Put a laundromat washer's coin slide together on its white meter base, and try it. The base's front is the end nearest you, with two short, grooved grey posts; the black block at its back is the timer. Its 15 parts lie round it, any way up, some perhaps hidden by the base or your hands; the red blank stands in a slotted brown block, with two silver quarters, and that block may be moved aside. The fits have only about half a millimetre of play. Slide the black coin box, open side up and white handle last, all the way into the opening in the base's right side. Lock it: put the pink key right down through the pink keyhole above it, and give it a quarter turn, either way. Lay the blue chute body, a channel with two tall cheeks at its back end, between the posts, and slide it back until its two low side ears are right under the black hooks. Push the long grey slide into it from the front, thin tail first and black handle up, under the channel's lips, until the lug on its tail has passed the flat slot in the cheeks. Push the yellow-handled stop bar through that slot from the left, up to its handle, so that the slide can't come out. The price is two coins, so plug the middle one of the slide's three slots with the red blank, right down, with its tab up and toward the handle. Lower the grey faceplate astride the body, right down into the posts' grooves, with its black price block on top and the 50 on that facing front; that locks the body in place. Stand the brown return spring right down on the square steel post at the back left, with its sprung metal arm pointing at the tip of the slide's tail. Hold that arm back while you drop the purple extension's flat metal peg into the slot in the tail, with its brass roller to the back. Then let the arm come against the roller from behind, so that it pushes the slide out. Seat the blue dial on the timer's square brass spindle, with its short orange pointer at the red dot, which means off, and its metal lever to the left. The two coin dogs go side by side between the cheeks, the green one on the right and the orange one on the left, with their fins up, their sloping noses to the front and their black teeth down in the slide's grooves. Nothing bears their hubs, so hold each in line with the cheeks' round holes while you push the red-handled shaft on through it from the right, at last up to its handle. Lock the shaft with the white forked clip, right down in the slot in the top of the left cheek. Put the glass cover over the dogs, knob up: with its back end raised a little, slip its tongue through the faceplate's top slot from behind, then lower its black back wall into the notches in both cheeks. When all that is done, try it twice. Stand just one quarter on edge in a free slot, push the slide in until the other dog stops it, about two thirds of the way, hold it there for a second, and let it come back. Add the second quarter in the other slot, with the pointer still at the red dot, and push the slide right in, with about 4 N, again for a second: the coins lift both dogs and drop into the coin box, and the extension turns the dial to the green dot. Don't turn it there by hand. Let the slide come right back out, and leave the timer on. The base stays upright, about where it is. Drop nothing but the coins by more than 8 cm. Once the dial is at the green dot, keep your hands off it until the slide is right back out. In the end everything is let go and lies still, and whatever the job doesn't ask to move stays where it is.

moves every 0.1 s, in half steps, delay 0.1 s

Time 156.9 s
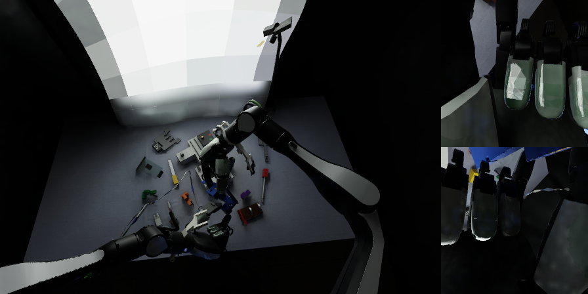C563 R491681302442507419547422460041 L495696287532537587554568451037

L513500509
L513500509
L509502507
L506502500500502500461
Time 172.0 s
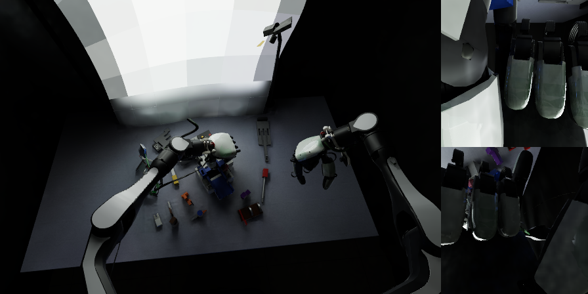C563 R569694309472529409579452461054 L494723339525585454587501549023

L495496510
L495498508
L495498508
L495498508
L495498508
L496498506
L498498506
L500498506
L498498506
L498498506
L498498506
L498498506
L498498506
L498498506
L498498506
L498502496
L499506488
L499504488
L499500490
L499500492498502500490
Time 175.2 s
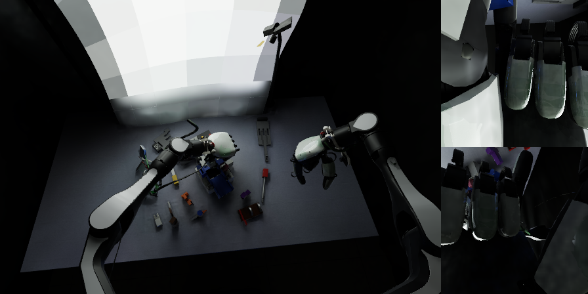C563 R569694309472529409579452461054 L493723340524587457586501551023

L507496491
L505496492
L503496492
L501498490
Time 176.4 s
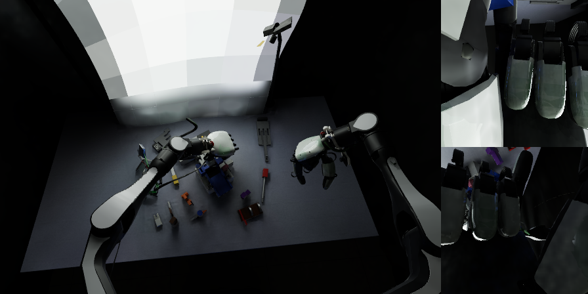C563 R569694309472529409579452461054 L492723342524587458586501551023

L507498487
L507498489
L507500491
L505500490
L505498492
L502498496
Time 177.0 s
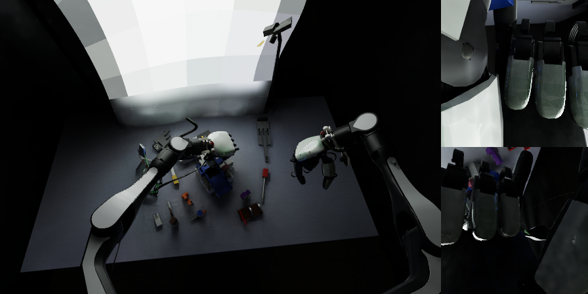C563 R569694309472529409579452461054 L492723341524587457586501551023

hold
hold
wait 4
L500500506502500500490
L497500510
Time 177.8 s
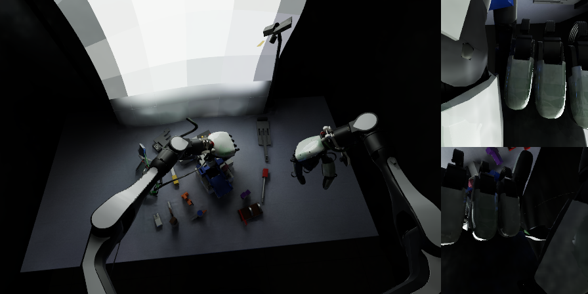C563 R569694309472529409579452461054 L493723341524587456587501550023

L495500512
L493500515
L495502512
L497502508
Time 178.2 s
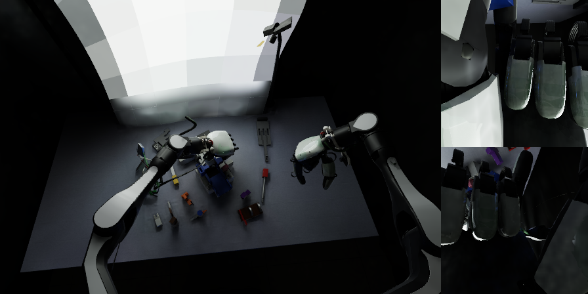C563 R569694309472529409579452461054 L492723342525586455587501550023

L500500504
L500500504
L500500504
L500500504
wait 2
L500500502502500500520
L498500502502500500520
L498500502502500500516
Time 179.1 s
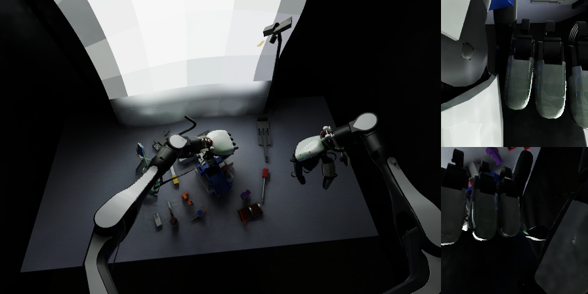C563 R569694309472529409579452461054 L492723342524587457587501550025

L500500498500500500509
L500500498500500500507
L502500498500500500506
L500500500500500500505
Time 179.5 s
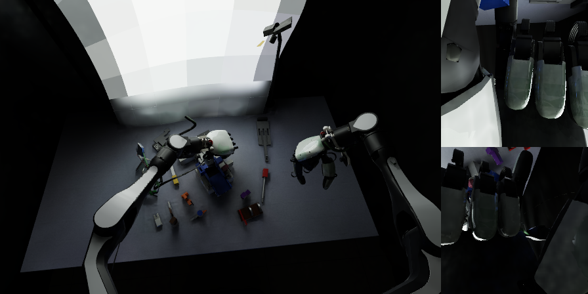C563 R569694309472529409579452461054 L492723343524587457587501550033

hold
L498498498
L496498498
L496486500
L498474500
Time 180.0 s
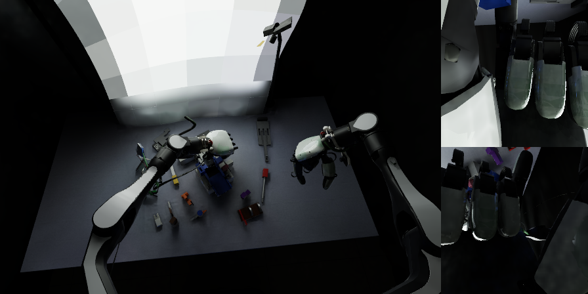C563 R569694309472529409579452461054 L491722342524587457587501550033

L500450502
L500434502
L500454502
L498484502
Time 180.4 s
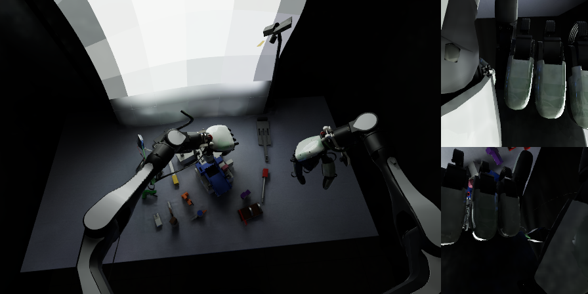C563 R569694309472529409579452461054 L492711343525587458586500550033

L496504498
L498504498
hold
hold
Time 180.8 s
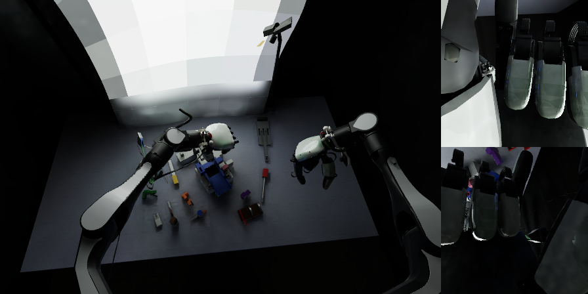C563 R569694309472529409579452461054 L491712343524587458586500550033

L485498491496500504500
L469494483494498505500
L448490476495498510500
L432486472493496513500
L434486474495496514500
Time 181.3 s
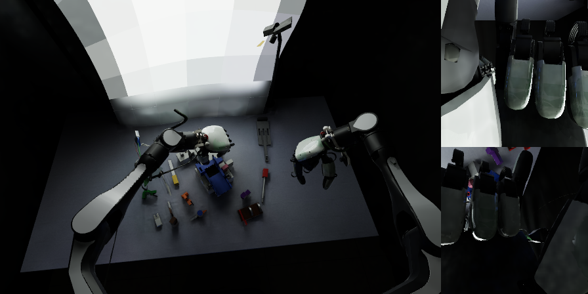C563 R569694309472529409579452461054 L485711339521586453585507552033

L434486474495496512500
L432486468493496511500
L427486466491498513500
L446488479495498510500
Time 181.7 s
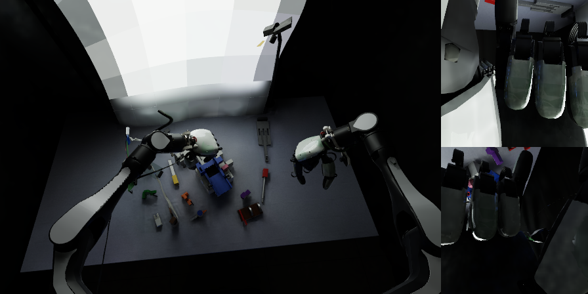C563 R569694309472529409579452461054 L471708332514584448583518553033

L448488480495498510500
L442488471493496511500
L435486464491498513500
L448490478495498510500
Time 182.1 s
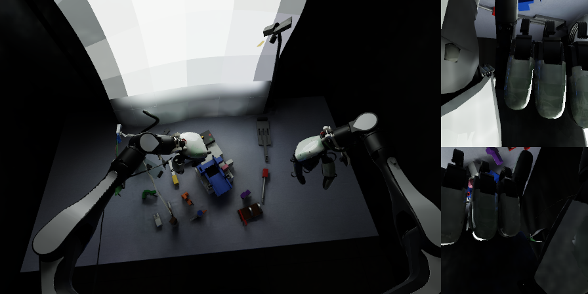C563 R569694309472529409579452461054 L461706326509583444580527554033

L446490477495496510500
L440488471491496511500
L433484464491498513500
L448490478493498509500
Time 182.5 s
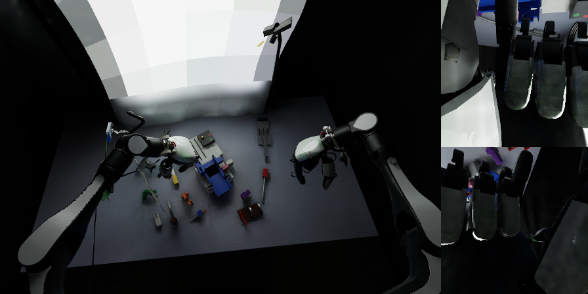C563 R569694309472529409579452461054 L451704321504580440576536554033

L448490476493496509500
L442488471491496511500
L433484464491496511500
L448490476495496510500
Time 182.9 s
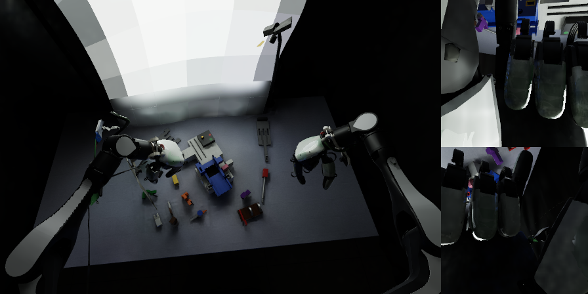C563 R569694309472529409579452461054 L440701316500577436573544553033

L448490476493496509500
L442488471491498511500
L437484465491496511500
L450490474493496509500
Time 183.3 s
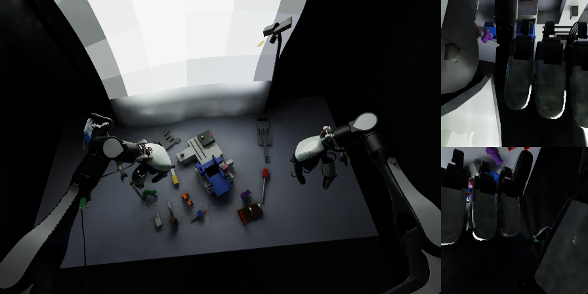C563 R569694309472529409579452461054 L431699311497574433569550552033

L450490474493496509500
L442488471491496511500
L437486467491496511500
L450490474493496509500
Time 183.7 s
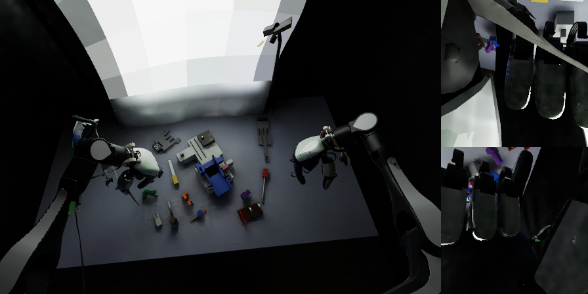C563 R569694309472529409579452461054 L419697305492569428563559551033

L458492478493496507500
L461492483496498506500
L465494483496498506500
L469496485496498506500
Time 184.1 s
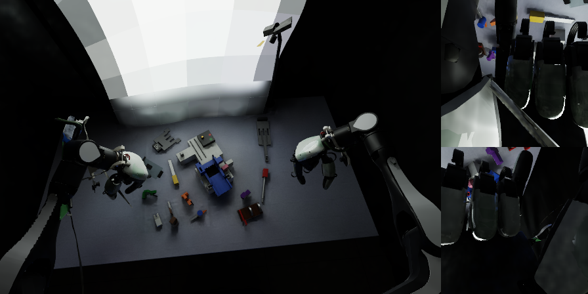C563 R569694309472529409579452461054 L413695302491567426560563550033

L475496488496498504500
L481496492
L483496493498498502500
L485496493
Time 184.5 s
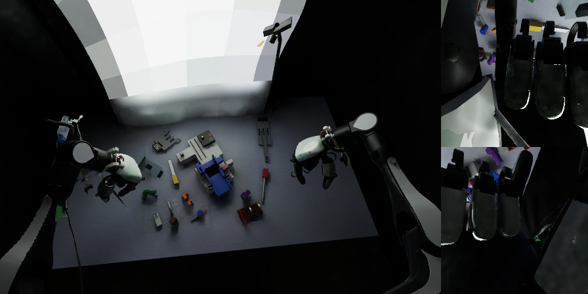C563 R569694309472529409579452461054 L408695300490565425558566549033

L485496493498498504500
L485498493
L488498495
L494498498
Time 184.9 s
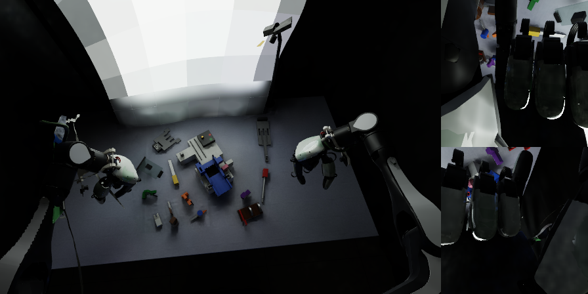C563 R569694309472529409579452461054 L406694298490564424556567549033

hold
hold
hold
R487514513512492503496
R474530528524484506500
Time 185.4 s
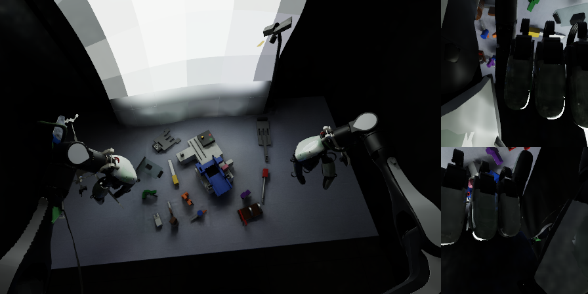C563 R569695310473532409580454461054 L405694298490564424556567549033

R460548545538478507492
R453558554546472508493
R451566558551468510486
R451570560553468510489
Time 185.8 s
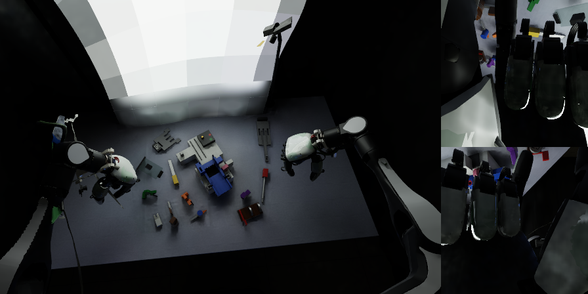C563 R563704321485556419589471464048 L405694298490564424556567549033

R453574558551470510486
R457576559549470508490
R457578557549470508491
R455582556549468508495
